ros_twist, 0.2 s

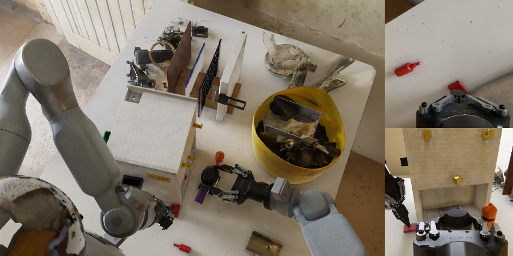R 420 -83 78, 0 93 -38, 100 0 1, 60. L 299 -31 18, 40 -16 -90, 36 93 -1, 0. Camera 43 -229 1156, 40 22 -89, 47 -88 0

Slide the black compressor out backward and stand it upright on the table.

right_twist: {linear: {x: -0.067, y: -0.072, z: 0.002}, angular: {x: -0.02, y: -0.02, z: -0.74}}
right_gripper: {position: 0.020}
left_twist: {linear: {x: 0.000, y: 0.000, z: 0.000}, angular: {x: 0.00, y: 0.00, z: 0.00}}
left_gripper: {position: 0.000}
